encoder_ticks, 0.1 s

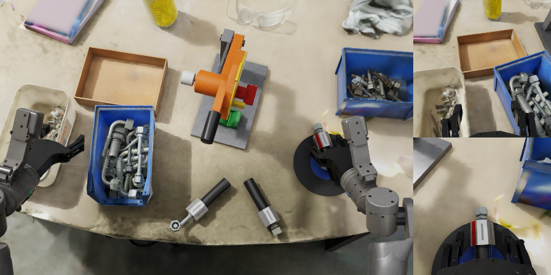R joints -7 16 4 -100 4 41 21, 487 -269 41, 76 19 -62, 25 -97 0, 56. L joints 8 25 -18 -117 -10 56 -33, 466 308 153, 77 -26 -58, -30 -95 3, 72. Camera 118 9 1100, 34 0 -94, 0 -100 0
1964,2232,2092,906,2092,2517,2282,56,2142,2327,1847,721,1930,2690,1673,72

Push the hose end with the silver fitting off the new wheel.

1974,2228,2086,928,2090,2503,2280,56,2142,2327,1847,721,1930,2690,1673,72
